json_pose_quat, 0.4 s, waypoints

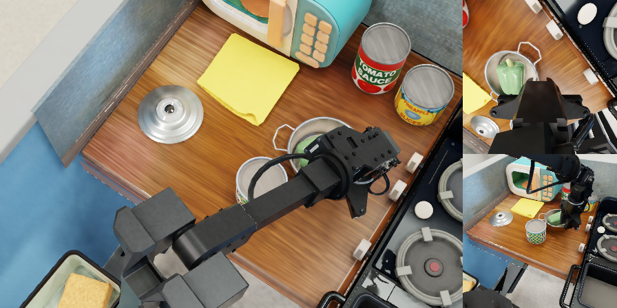R 332 -70 51, 8 15 -99, -63 -75 -17, 20. Camera 1 -142 840, 33 24 -91, 58 -81 0
{"arm": {"position": [0.332, -0.070, 0.051], "rotation": [0.085, -0.937, 0.340, -0.012], "gripper": 0.020}}

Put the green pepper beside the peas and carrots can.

{"arm": {"position": [0.365, -0.037, 0.078], "rotation": [0.008, -0.938, 0.345, -0.002], "gripper": 0.021}}
